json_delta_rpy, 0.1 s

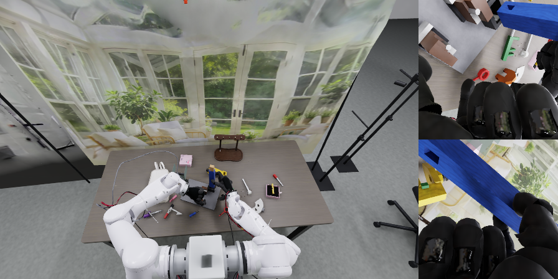R 491 -54 182, 35 94 0, -94 35 0, 21, tips -16 -134 205, -5 -157 197, -10 -118 108, 4 -116 106, 15 -113 97. L 393 39 117, 25 -8 -96, -36 -93 -1, 50, tips -30 128 201, -13 179 193, -8 128 111, 4 125 96, 20 119 86. Camera -103 -8 1268, 65 -3 -76, -5 -100 -1

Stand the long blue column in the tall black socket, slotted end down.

{"right": {"position": {"x": 0.0, "y": 0.0, "z": -2.7}, "grip": 0.00}, "left": {"grip": 0.56}}
